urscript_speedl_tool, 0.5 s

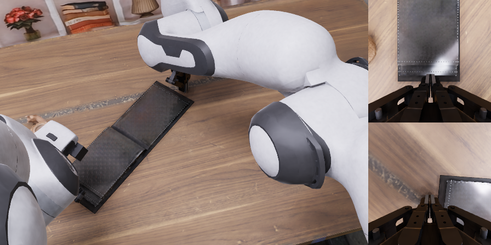R -1 865 735, 1 100 -1, -51 0 -86, 1. L -238 849 428, 16 97 21, 82 -1 -57, 2. Camera 888, 0 81 58, 100 0 0

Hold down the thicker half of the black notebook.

speedl(in_tool([-0.002, 0.000, 0.023, 0.00, 0.00, 0.00]), a=5) # right
rq_move(254) # right
speedl(in_tool([0.000, 0.001, 0.000, 0.00, 0.00, 0.00]), a=5) # left
rq_move(254) # left
